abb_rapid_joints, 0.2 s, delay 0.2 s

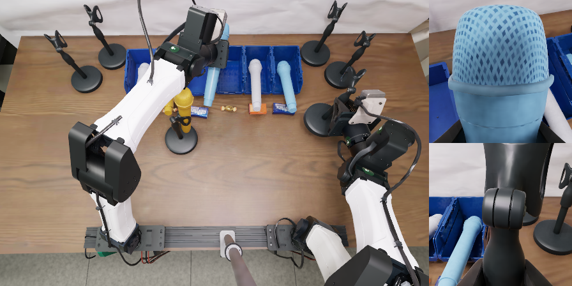R joints -27 67 27 22 -28 -7, 351 -341 214, 96 3 -27, 3 -100 -1, 24. L joints -27 118 105 -29 1 -12, 514 -13 226, 66 -34 -67, -32 -93 16, 37. Camera 57 -4 791, 30 1 -95, 0 -100 -1
T_ROB_R: MoveAbsJ [-27.4,67.1,26.6,22.5,-28.2,-7.3], vmax, fine, tool0;
T_ROB_R: g_MoveTo 24.1;
T_ROB_L: MoveAbsJ [-27.3,117.9,104.8,-28.7,0.8,-11.8], vmax, fine, tool0;
T_ROB_L: g_MoveTo 37.3;

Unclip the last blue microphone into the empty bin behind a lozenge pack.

T_ROB_R: MoveAbsJ [-22.5,78.4,35.5,29.1,-15.7,-3.9], vmax, fine, tool0;
T_ROB_R: g_MoveTo 0.0;
T_ROB_L: MoveAbsJ [-24.4,125.4,113.6,-38.9,-1.2,-15.6], vmax, fine, tool0;
T_ROB_L: g_MoveTo 0.0;
